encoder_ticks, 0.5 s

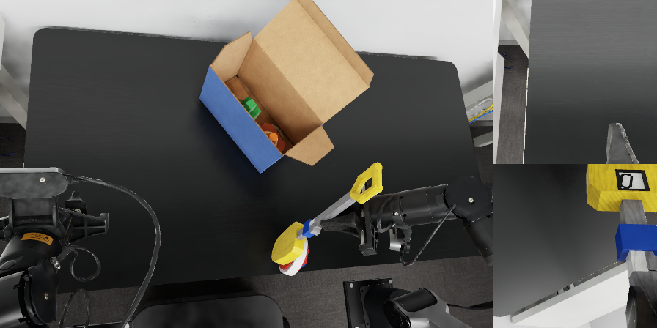R joints 9 72 -48 46 71 116, 190 -121 241, 2 67 -74, -84 42 35, 16. L joints 11 58 -49 -10 53 15, 259 317 268, 56 -3 -83, -6 -100 0, 35. Camera 163 197 850, 22 -27 -94, -12 -96 25
2155,2862,1498,2567,2858,3371,16,2171,2707,1485,1940,2650,2215,35

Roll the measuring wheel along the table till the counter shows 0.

2339,2683,1427,2504,2794,3313,0,2171,2707,1485,1940,2650,2215,36
